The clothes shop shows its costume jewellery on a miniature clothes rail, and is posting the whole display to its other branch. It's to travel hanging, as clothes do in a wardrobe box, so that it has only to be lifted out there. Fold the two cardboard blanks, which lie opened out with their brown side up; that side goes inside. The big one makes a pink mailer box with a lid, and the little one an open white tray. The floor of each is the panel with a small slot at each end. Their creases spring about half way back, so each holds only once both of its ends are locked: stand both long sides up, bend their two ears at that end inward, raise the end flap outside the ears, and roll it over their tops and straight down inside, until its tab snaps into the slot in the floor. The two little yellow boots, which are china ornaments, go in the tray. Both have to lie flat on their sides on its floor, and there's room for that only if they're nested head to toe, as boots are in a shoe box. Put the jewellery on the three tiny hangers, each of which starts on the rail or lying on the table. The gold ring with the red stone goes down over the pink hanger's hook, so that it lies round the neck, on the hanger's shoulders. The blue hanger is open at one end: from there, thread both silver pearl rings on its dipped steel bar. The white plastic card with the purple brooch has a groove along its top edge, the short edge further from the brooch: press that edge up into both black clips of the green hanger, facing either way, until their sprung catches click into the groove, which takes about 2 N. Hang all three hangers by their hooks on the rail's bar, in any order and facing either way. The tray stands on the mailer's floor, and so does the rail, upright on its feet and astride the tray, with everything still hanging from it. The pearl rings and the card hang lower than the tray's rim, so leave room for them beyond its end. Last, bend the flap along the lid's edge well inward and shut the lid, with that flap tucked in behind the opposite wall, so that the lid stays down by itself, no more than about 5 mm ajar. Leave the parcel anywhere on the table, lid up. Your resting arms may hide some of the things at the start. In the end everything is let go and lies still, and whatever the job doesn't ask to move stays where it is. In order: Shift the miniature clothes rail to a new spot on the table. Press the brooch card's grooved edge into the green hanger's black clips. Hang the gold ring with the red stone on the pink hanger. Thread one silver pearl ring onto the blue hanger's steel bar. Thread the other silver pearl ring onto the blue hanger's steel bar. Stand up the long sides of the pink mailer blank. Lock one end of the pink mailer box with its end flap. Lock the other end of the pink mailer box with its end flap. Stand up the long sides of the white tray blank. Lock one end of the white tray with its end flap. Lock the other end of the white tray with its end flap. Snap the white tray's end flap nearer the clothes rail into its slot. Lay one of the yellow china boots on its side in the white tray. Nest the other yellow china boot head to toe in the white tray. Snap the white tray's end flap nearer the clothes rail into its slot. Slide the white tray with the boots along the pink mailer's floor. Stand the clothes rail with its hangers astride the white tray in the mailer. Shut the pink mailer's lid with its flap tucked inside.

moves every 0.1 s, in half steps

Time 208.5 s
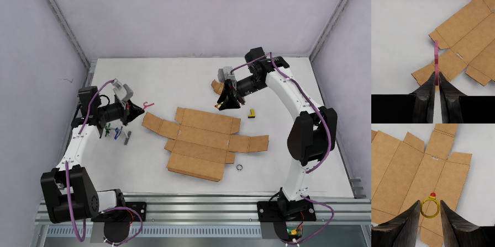C560 R523691376413548487486502599026 L458694375580532550553498415004

L654512523502534501497
L651518519503532502497
L649520515504532500497
L643514509507530500497
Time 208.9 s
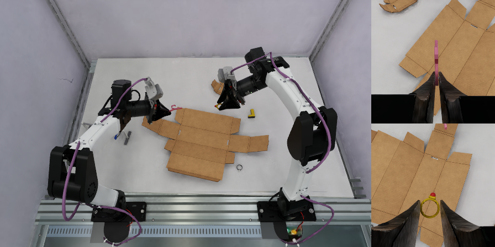C560 R523691376413548487486502599026 L483698375590532529531496405004

L636508505507528500497
L615512505508522498497
L597522504507516500497
L559548509505506499497
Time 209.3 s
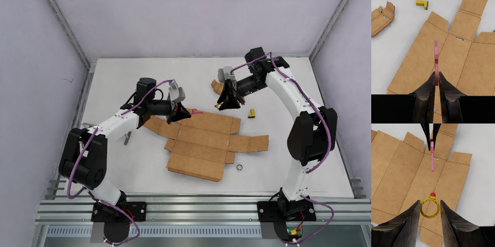C560 R523691376413548487486502599026 L499701374594531515516497401004

L532566512
L512580516504494500497
L505596507503494502497
R458500501 L502574504502494501497
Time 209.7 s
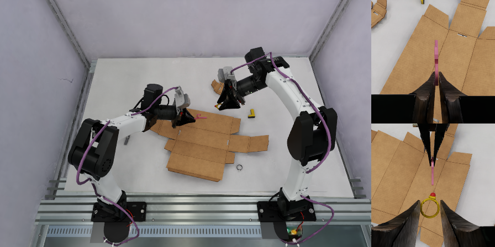C560 R523691376413548487486502599026 L503713374594531512513497401004

R417500500 L502542504503494502497
R398510500 L502512504506494501497
R392516499 L502502504506494501497
R422534507 L502504501503494502497
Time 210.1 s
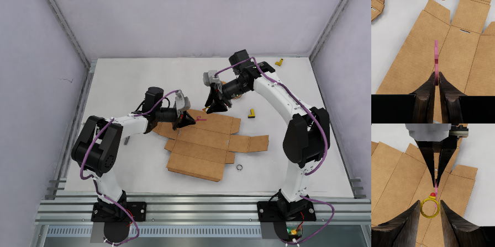C560 R510693373414548484484503599026 L504716375594530512513499401004

R444546516503504502490 L500506500502494501497
R457556519505504503490 L498508499501494503497
R456558516505502503490 L497506498
R461544515505500503490
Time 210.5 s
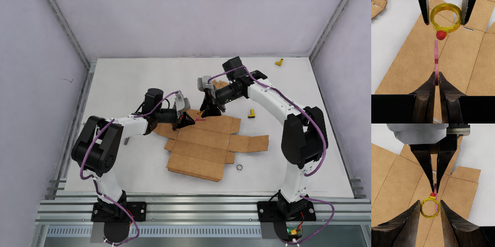C560 R506700374414548486486504599026 L503718375594531515516499401004

R467528513506500501490 L501496498
R477518516506500501490 L504494498
R483518513 L502494497
R483518509 L502494497
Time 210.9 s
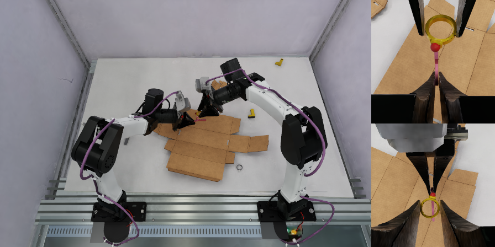C560 R505701375413548488486501599026 L503718375593532516517499401004

R484518507 L501494498
R485518505
R491514504
R496506502
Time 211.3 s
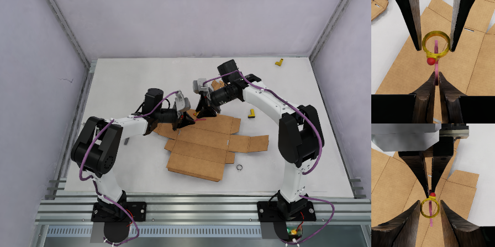C560 R503703375413548487486501599026 L503717375594531516517500401004

hold
R500496500
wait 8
R503500499498498503490
R504504498
R505508496498496508490
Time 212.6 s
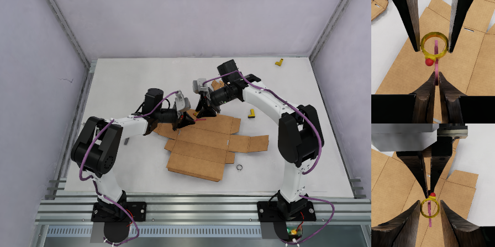C560 R503704375413548487486501599026 L503717375594531516517500401004

R505510496497496510490
R502506497498496511490
R500496500501496510490
R501492503501496510490
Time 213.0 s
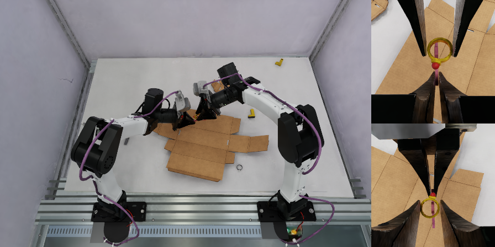C560 R503706374413548486485503599026 L503717375594531516517500401004

R501490503499496509490
R501492503500496507490
R502494504500498507490
R501496503
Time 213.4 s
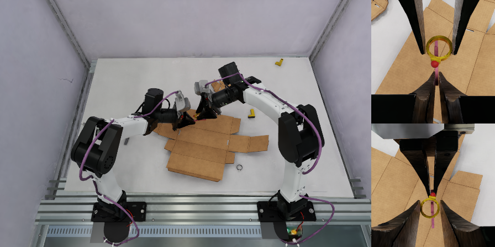C560 R503705375412545485485502599026 L503717375594531516517500401004

hold
hold
hold
R501504498
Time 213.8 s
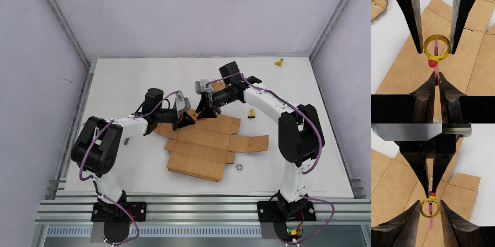C560 R503705375411544485484502599026 L503717375594531516517500401004

R501504498
R501504498
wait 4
R500504500
R502508501
R502512501
R499514502
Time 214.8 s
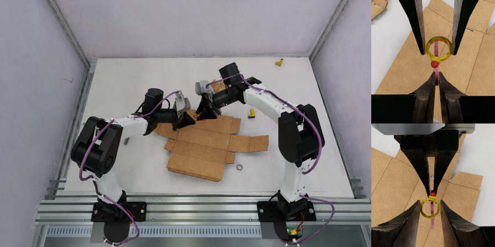C560 R503705374412544485484502599026 L503717375594531515517499401004

R501514503
R501514503
R501518503
R500520504
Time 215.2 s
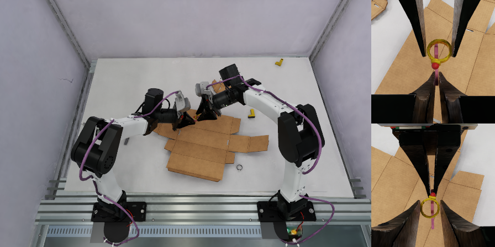C560 R503707374411544485484502599026 L503717375594531515516499401004

R500522504
R500522504
R501522503
R501520503
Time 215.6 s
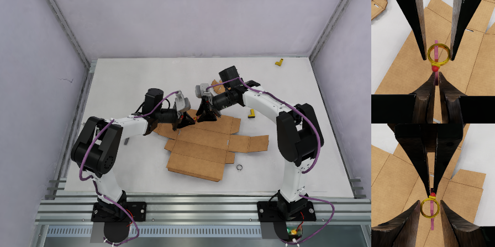C560 R503709374411544485484502599026 L503717375594531515516499401004

R501520503
R501520503
R501516503
R501512503
